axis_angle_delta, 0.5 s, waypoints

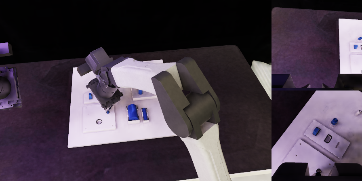R 434 -24 44, 44 23 -87, 46 -89 0, 9. L 378 227 192, 64 0 -77, 0 -100 0, 25. Camera -128 -10 731, 67 -14 -73, -21 -98 -1

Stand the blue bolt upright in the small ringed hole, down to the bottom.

right position: 0.7 -0.2 -0.4; rotation: -0.94 0.14 -0.32 0.6; gripper: 0.0
left position: 0.0 0.0 0.0; rotation: 0.39 0.04 0.92 0.1
